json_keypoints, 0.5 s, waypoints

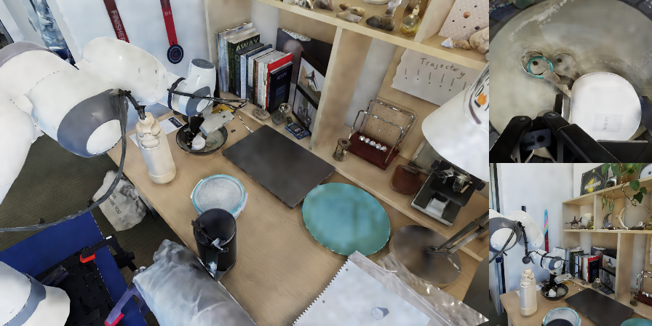R 637 270 33, -10 17 -98, -98 -16 8, 74. Camera 273 -454 744, 44 53 -72, 77 -64 0
{"arm": {"points": [648.9, 249.6, 151.0, 683.0, 277.2, 29.8, 590.2, 262.5, 37.0]}}

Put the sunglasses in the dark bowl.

{"arm": {"points": [654.7, 265.1, 181.2, 688.5, 291.1, 59.7, 596.4, 277.9, 67.1]}}
